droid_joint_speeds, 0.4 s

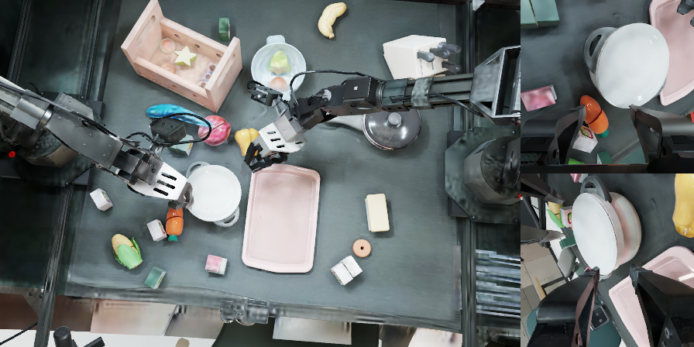R joints -10 19 23 85 34 -24, -42 43 84, -46 65 -61, 35 -50 -79, 29. L joints -20 -13 51 1 28 -92, -114 179 74, -14 -38 -92, -31 -86 40, 53. Camera -229 14 939, 21 1 -98, 8 -100 1

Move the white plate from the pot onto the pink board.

[0.07, 0.15, -0.12, 0.12, -0.06, -0.05, 0.56, 0.00, 0.09, 0.04, 0.01, -0.09, -0.01, 0.19]
